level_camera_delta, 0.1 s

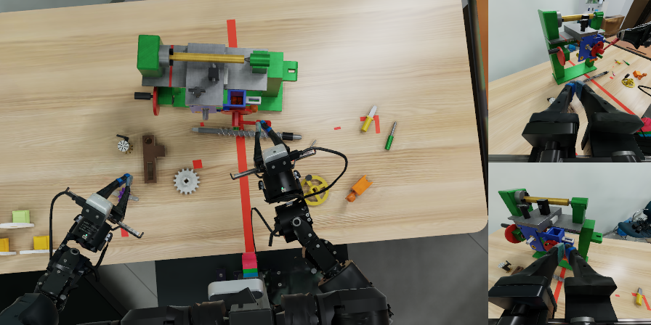R 31 1233 176, -31 17 94, 95 2 31, 0. L -224 1243 73, 49 26 83, 86 0 -51, 0. Camera 1470, 0 100 8, 100 0 0

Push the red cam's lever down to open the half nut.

R508508500499501499500 L500500500
